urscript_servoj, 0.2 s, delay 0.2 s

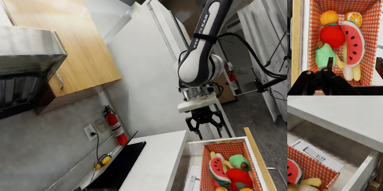R joints -19 3 12 -136 13 137 64, 495 -27 254, 0 16 -99, 99 17 3, 66. Camera 329 444 565, 64 -76 -7, -71 -55 -44
servoj([-0.3282, 0.0460, 0.2158, -2.3691, 0.2312, 2.3887, 1.1231])
rq_move(55)

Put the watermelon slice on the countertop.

servoj([-0.3238, 0.1194, 0.2111, -2.2608, 0.1325, 2.2943, 1.2173])
